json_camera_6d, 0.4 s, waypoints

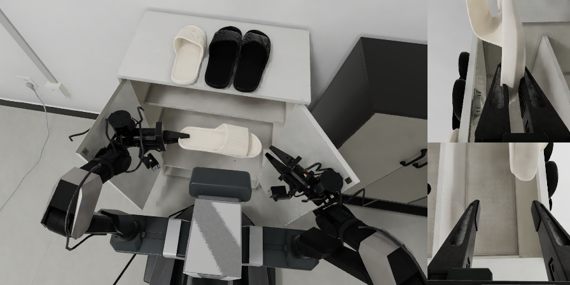R 172 31 741, -70 -65 29, 4 -45 -89, 49. L -84 -16 738, 100 -1 5, -4 45 89, 10. Camera 576, 2 -46 -89
{"right": {"position": [0.172, 0.031, 0.741], "rotation": [-0.712, 0.613, -0.343, 0.043, -0.449, -0.892], "gripper": 0.049}, "left": {"position": [-0.084, -0.016, 0.738], "rotation": [0.029, 0.893, -0.448, -0.043, 0.449, 0.892], "gripper": 0.010}}

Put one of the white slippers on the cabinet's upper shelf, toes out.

{"right": {"position": [0.172, 0.033, 0.742], "rotation": [-0.715, 0.609, -0.344, 0.040, -0.455, -0.890], "gripper": 0.050}, "left": {"position": [-0.082, -0.011, 0.758], "rotation": [0.003, 0.886, -0.464, -0.054, 0.463, 0.884], "gripper": 0.000}}
